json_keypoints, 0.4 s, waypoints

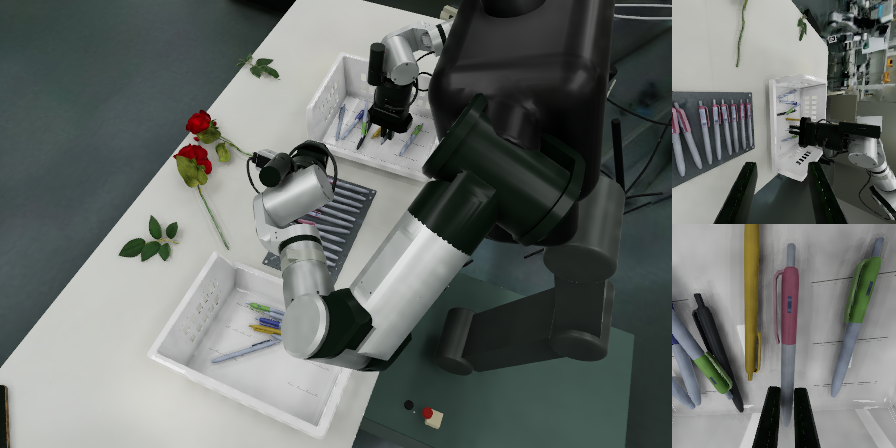R 230 -306 47, 0 5 -100, -99 15 0, 10. L 307 7 235, 18 -80 -58, -2 -59 81, 44. Camera 38 609 1007, 19 -52 -84, -94 -35 0
{"right": {"points": [229.6, -311.8, 167.3, 244.6, -308.1, 47.4, 215.3, -303.7, 47.5]}, "left": {"points": [286.1, 102.9, 304.2, 306.7, -11.8, 260.9, 308.2, 26.3, 208.9]}}

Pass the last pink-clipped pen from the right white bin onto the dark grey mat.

{"right": {"points": [245.6, -259.1, 186.3, 260.8, -224.5, 72.0, 241.3, -228.5, 69.9]}, "left": {"points": [286.0, 102.9, 304.2, 306.6, -12.2, 261.6, 308.2, 26.7, 208.3]}}
